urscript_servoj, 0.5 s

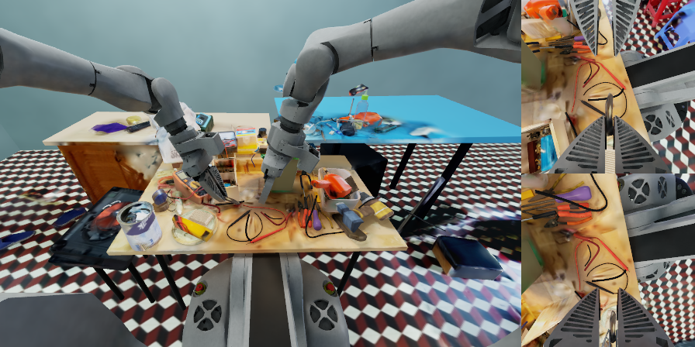R joints 28 -24 -117 -95 -93 54 -22, 246 9 164, 6 25 -97, -97 25 0, 30. L joints -25 43 133 -81 -49 2 -61, 269 142 140, -10 -40 -91, -97 23 1, 13. Base. Camera -238 24 596, 81 -1 -58, -1 -100 1
servoj([0.4835, -0.4263, -2.0491, -1.6561, -1.6221, 0.9431, -0.3823]) # right
rq_move(191) # right
servoj([-0.4336, 0.7539, 2.3159, -1.4098, -0.8498, 0.0307, -1.0689]) # left
rq_move(228) # left
set_base([0.000, 0.000, 0.0000])

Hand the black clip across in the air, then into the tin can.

servoj([0.5423, -0.5343, -2.0797, -1.7487, -1.6592, 0.9430, -0.4208]) # right
rq_move(189) # right
servoj([-0.5678, 0.9241, 2.4046, -1.5429, -0.8172, 0.1265, -1.0614]) # left
rq_move(243) # left
set_base([0.000, 0.000, -0.0001])
